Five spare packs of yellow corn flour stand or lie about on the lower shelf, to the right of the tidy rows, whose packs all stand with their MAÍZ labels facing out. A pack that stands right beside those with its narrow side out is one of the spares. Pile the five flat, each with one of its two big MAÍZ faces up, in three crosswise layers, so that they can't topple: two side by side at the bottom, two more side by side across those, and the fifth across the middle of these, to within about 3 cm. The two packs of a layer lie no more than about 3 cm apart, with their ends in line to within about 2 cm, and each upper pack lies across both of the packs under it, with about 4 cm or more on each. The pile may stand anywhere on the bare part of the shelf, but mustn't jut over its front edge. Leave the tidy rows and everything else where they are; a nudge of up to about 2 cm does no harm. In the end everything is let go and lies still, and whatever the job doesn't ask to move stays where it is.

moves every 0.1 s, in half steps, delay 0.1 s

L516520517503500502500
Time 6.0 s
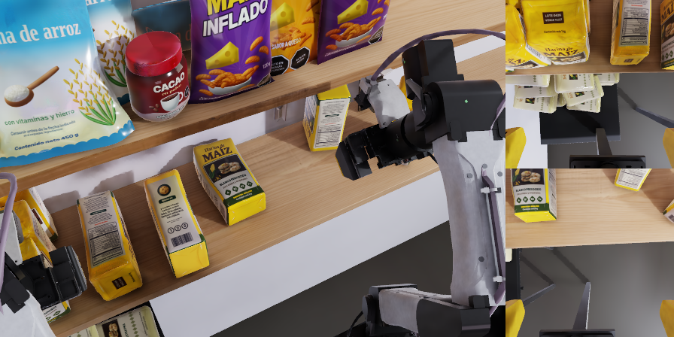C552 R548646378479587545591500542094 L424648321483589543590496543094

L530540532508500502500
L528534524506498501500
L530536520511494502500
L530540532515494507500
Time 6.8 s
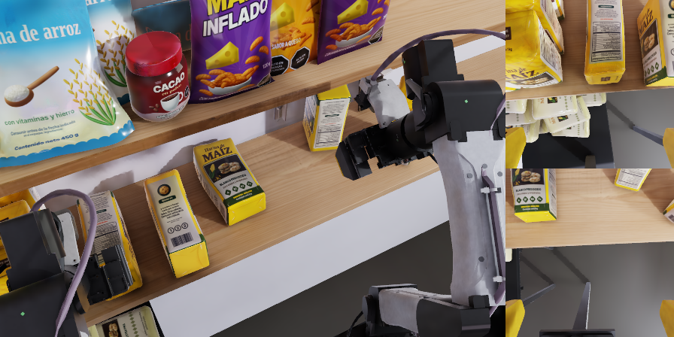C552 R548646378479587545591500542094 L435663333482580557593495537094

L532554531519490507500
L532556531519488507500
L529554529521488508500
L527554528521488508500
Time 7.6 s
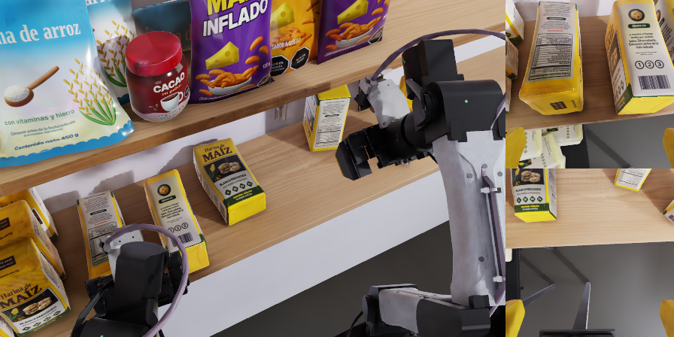C552 R548646378479587545591500542094 L452682346479563575595493532094

L530554520517488510500
L532556517516486512500
L535554516518486513500
L534552514518486516500
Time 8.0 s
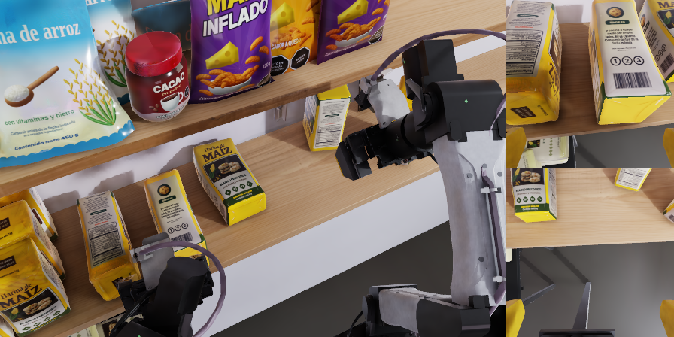C552 R548646378479587545591500542094 L461692351477554581595493531094

L525548513522482518500
L518538513524482519500
L511532509523482521500
L502524504516484519500
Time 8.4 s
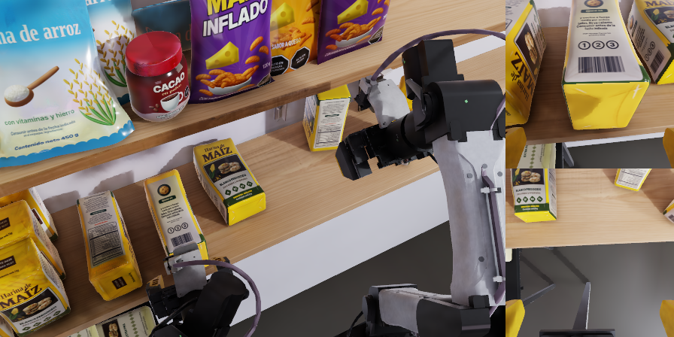C552 R548646378479587545591500542094 L469701355472543586594494533094

L494516506513486517500
L491510511512488514500
L494510510508492514500
L493512508504494516500
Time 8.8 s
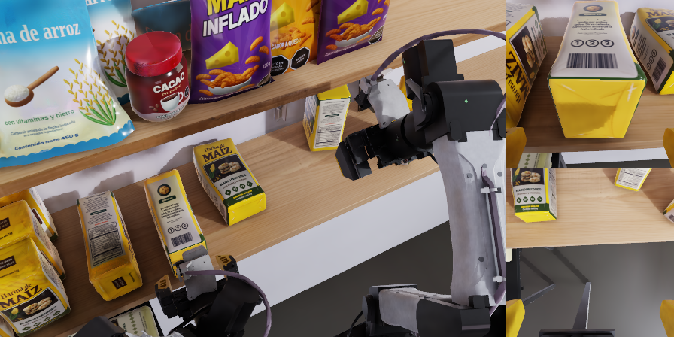C552 R548646378479587545591500542094 L470704358466534588592495538094

L496510507503496514500
L496510507503496514500
L495512509503496514500
L494510506501496514500
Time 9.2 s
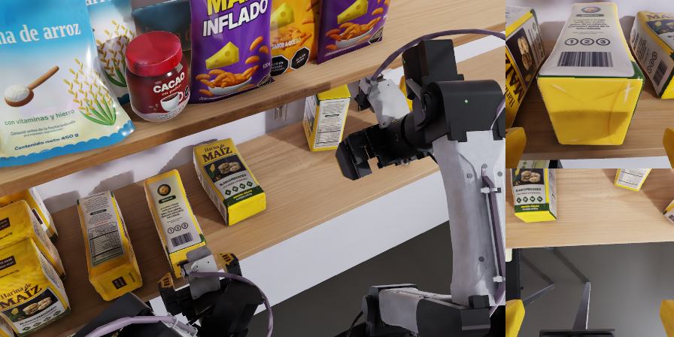C552 R548646378479587545591500542094 L471706360464529589592495539094

L493508500498496515500
L493500500498496511500
L493496500500496507500
L496494500501498505500
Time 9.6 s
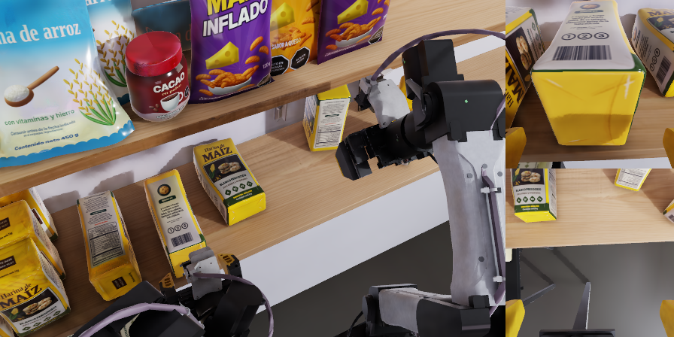C552 R548646378479587545591500542094 L471708360463529588592498539094

L497496501501498505500
L497496501
hold
hold
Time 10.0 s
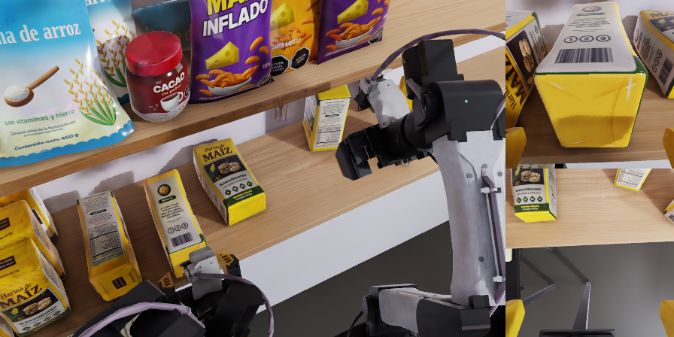C552 R548646378479587545591500542094 L470707360462528588592500540094

hold
hold
hold
L494504517
L488508532
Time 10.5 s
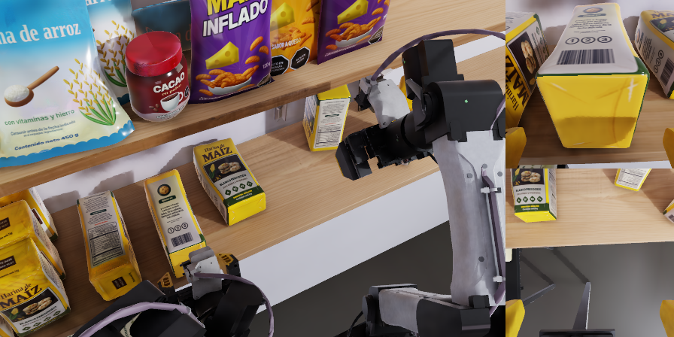C552 R548646378479587545591500542094 L470707360461527588592500540094

L480516544
L485516552496504502500
L496510545497506501500
L503508542497508501500
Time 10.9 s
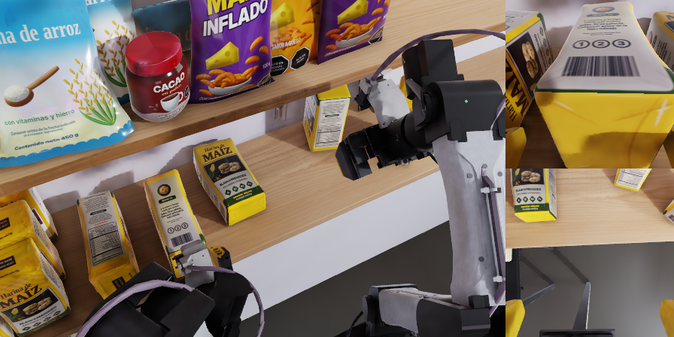C552 R548646378479587545591500542094 L466710365458526587590501543094

L503504537498508499500
L502502539499506497500
L503502534500506496500
L505500531500506496500
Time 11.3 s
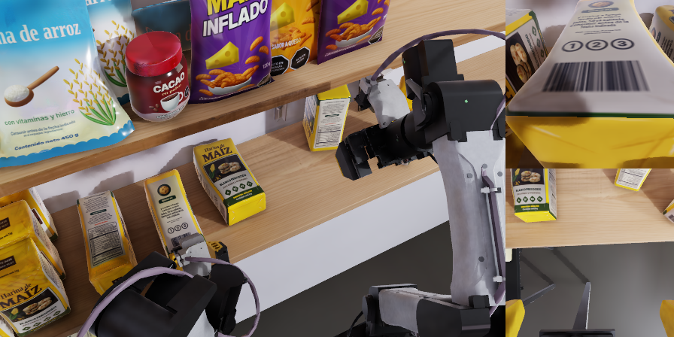C552 R548646378479587545591500542094 L464711369459527587591503542094

L504500528502506497500
L504498528502506497500
L504500528
L504498528
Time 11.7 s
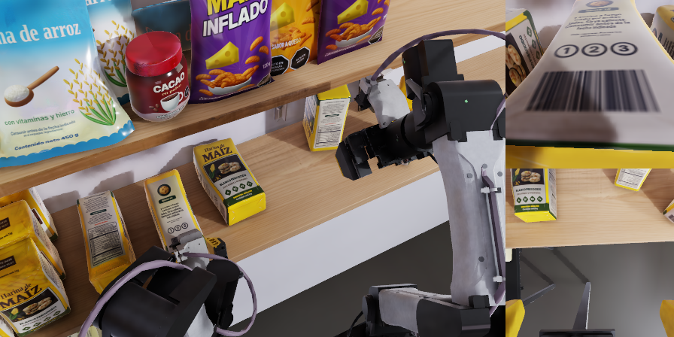C552 R548646378479587545591500542094 L463712372459528587591502542094

L507496523502504497500
L507496519502504497500
L507496516502504497460
L508496514502504497460
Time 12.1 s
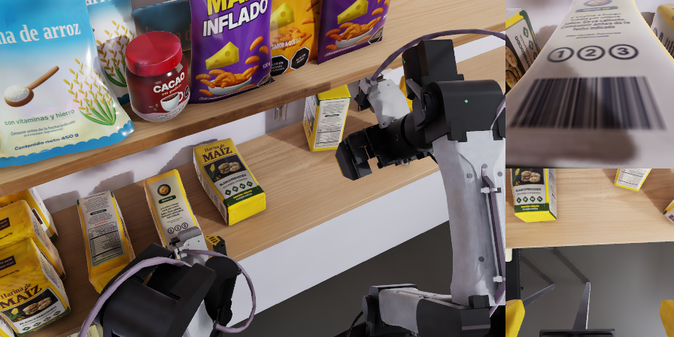C552 R548646378479587545591500542094 L463712373460528587591503541085

L504494512502502497460
L504494512502502497460
L504494512502502497460
L504494512502502497460
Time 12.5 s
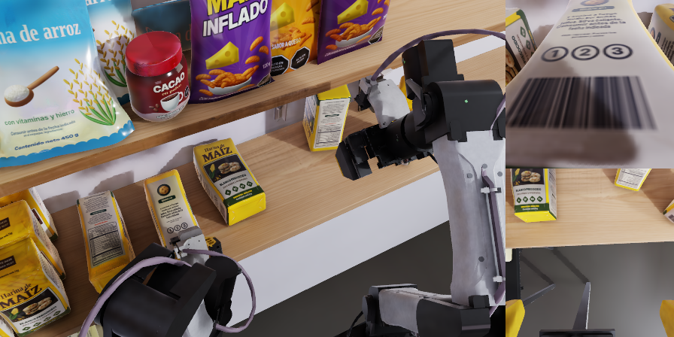C552 R548646378479587545591500542094 L463712374460528587591502541075

L505494510
L505496508
L506496506
L505496503
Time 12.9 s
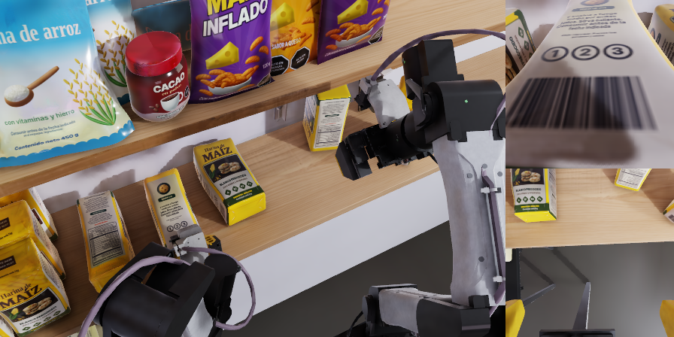C552 R548646378479587545591500542094 L463712374461528587591502541074

L505496503
L503496502
L503496502
L503496502
L503496502
L503496502
L503496502
L502484501493500512490
L502474501482498526490
L498464499473498537490
L494460494469498544490
L490460489468498549490
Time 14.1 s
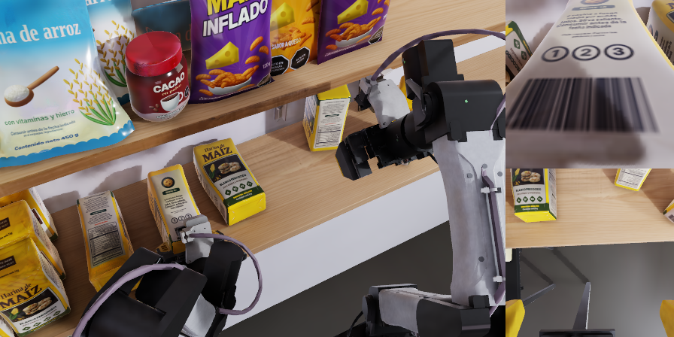C552 R548646378479587545591500542094 L465709377458534584591514539074

L486460485469496551490
L483462482470496554490
L478460482469494556490
L474460482468494557490
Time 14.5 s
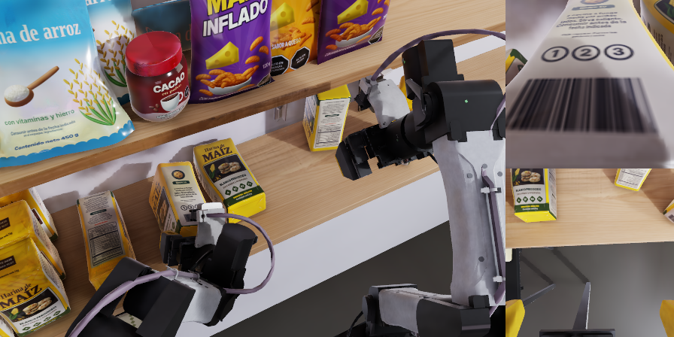C552 R548646378479587545591500542094 L467705378455540580587537531074

L469458481468494557490
L466458482468494560490
L464456483468494560490
L463456484470496561490
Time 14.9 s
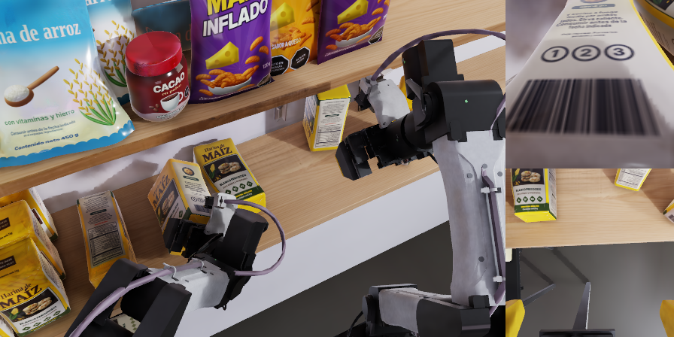C552 R548646378479587545591500542094 L468701379450545574579560517074

L460454485470498561490
L461452488472498562490
L460450490472500562490
L459450494473500563490
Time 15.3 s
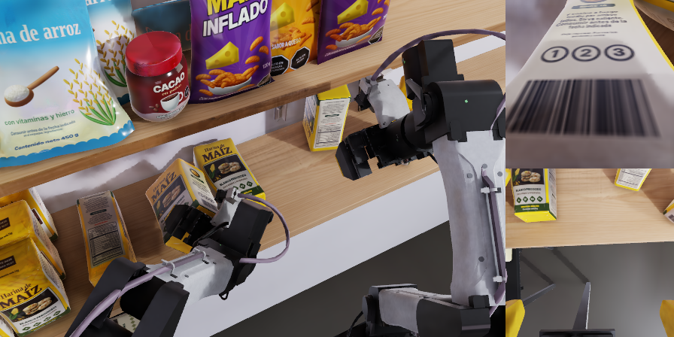C552 R548646378479587545591500542094 L468698379447548570565576497074

L460446497474502562490
L458444500476502563490
L457442505477502561490
L456438506479502562490
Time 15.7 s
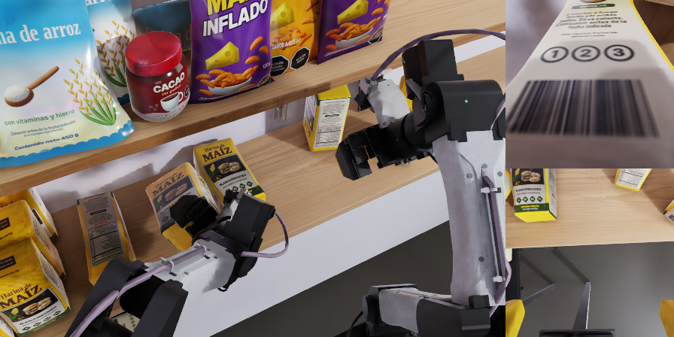C552 R548646378479587545591500542094 L468697380445549568545586475074

L455434508480502560490
L456436506492494549490
L460438504503488537490
L461438502514482527490
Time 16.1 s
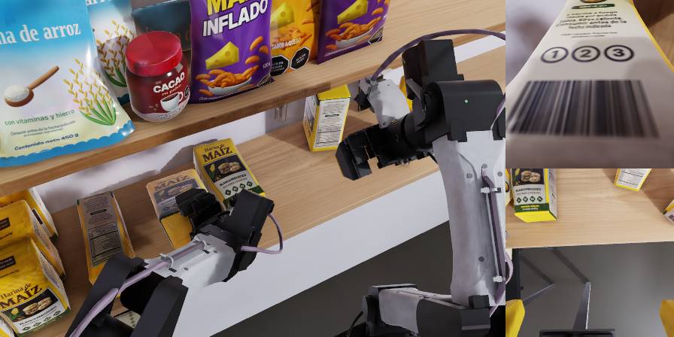C552 R548646378479587545591500542094 L467697381444550566525586456074

L461438499517480522490
L461438499521478520490
L461438499522478518490
L462438501522478518490
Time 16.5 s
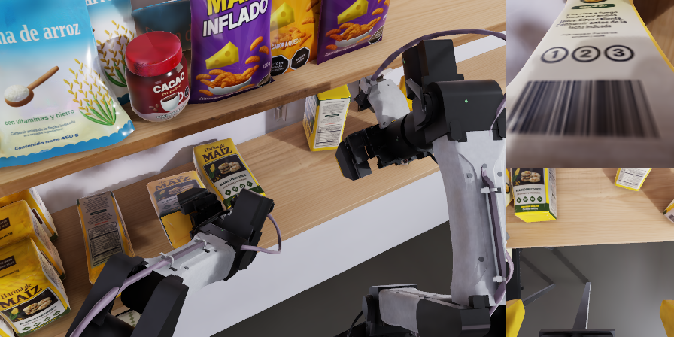C552 R548646378479587545591500542094 L467697381444550566521586453074

L466440498522478518490
L472442500521480515490
L476448497519482514490
L478458494516484512490
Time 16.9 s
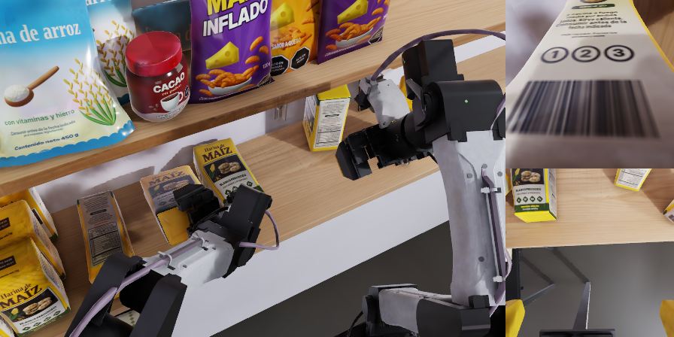C552 R548646378479587545591500542094 L465694382441546566521588457074

L480468490513488510490
L484474492509490508490
L488478493509492505490
L493482496507496504490
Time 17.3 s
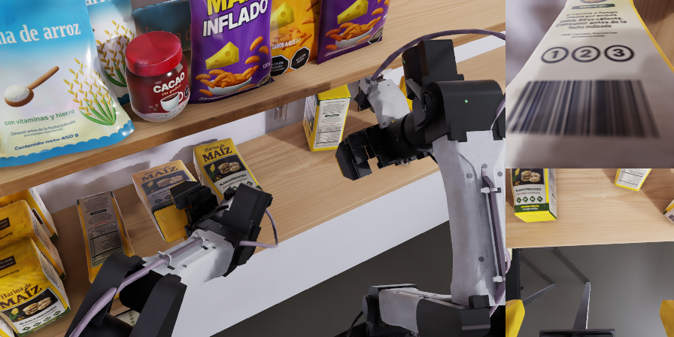C552 R548646378479587545591500542094 L463691382436541565519590461074

L496486495
L499492497
hold
L501508498
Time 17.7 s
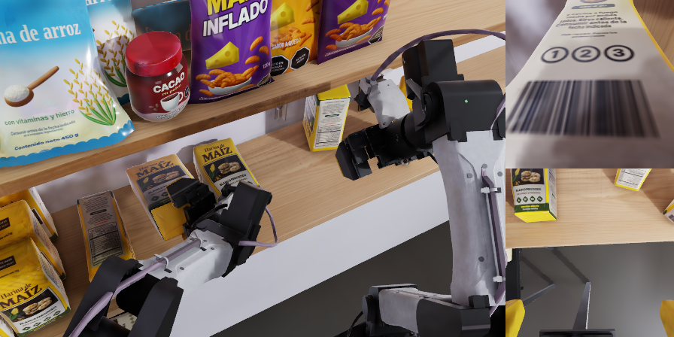C552 R548646378479587545591500542094 L462688382434538565519592465074

L503510499
L501510498
L501510498
L501510498
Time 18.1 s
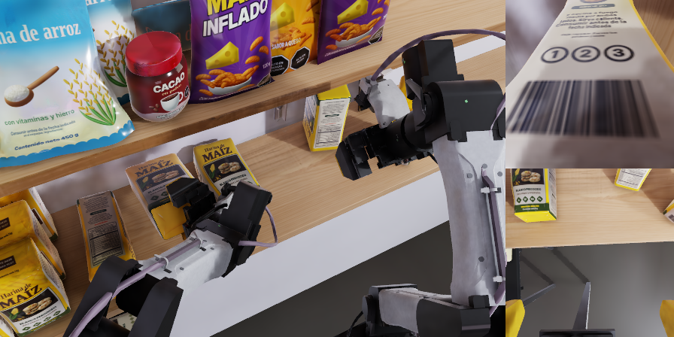C552 R548646378479587545591500542094 L462688382434538565518592465074

L496522514494498499490
L491532530490496497490
L488546554486490496490
L486558573484486495490
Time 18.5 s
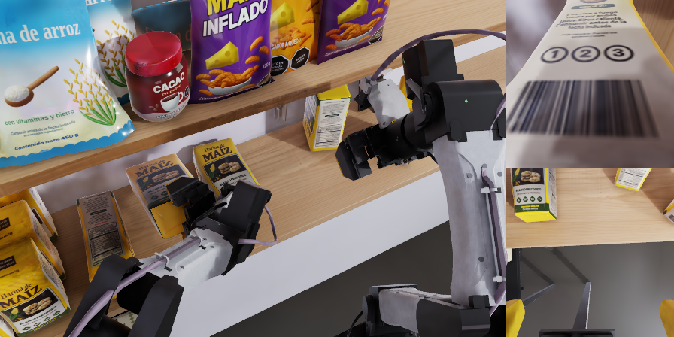C552 R548646378479587545591500542094 L461689383434539564519591463074

L497560575490488494490
L505558569497492493490
L509550547500496496490
L506544529
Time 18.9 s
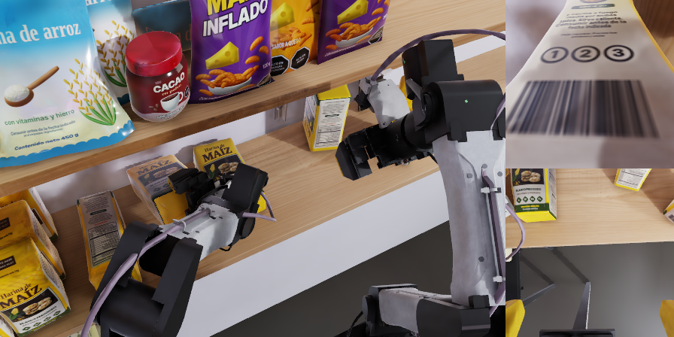C552 R548646378479587545591500542094 L461697393431544558521588458074

L500530516499496497520
L498526511498496499520
L497526510497498498517
L502546504489502495500
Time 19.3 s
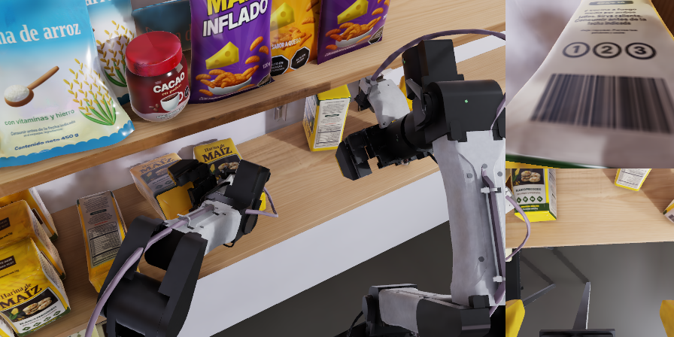C552 R548646378479587545591500542094 L461695396429539558522591465093

L504558500483506494500
L506560501481506493500
L511570509474518484500
L515574518468528476500
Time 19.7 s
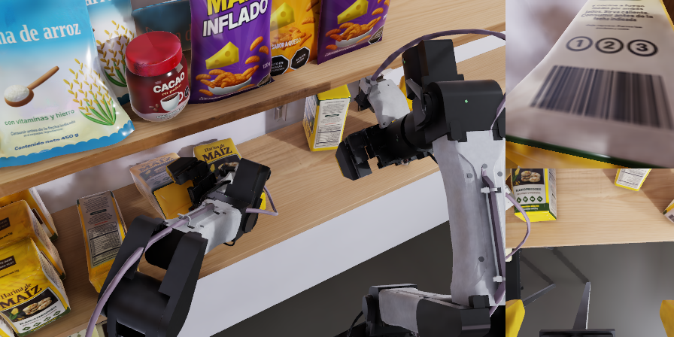C552 R548646378479587545591500542094 L460695396428538558521592466093

L524570510471538471500
L531562495477544472500
L540558473486550473500
L546550455491556473500
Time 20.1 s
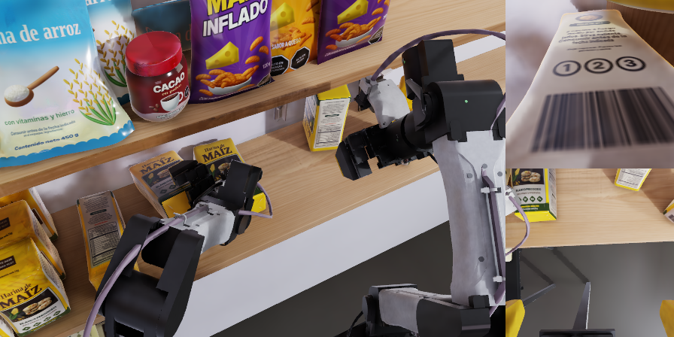C552 R548646378479587545591500542094 L462702398440549564527587459094

L548544445488546481500
L549544443484534488500
L551544442487526490500
L557540441489522491500
